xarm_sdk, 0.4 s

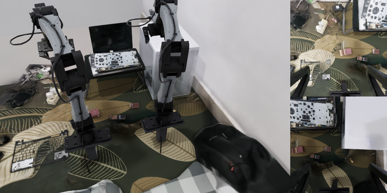R 271 -229 472, 49 0 -87, -1 -100 -1, 98. L 277 234 457, 45 0 -89, 1 -100 0, 98. Camera -610 113 942, 70 -23 -67, -30 -95 1
right.set_servo_cartesian([270.6, -229.2, 471.8, -179.6, -29.0, -0.7])
right.set_gripper_position(850)
left.set_servo_cartesian([277.2, 233.6, 456.8, 179.9, -26.6, 0.5])
left.set_gripper_position(850)

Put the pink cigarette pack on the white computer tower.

right.set_servo_cartesian([274.2, -199.4, 441.6, -180.6, -28.0, 7.2])
right.set_gripper_position(680)
left.set_servo_cartesian([267.5, 226.2, 444.3, 179.4, -27.7, -6.1])
left.set_gripper_position(319)
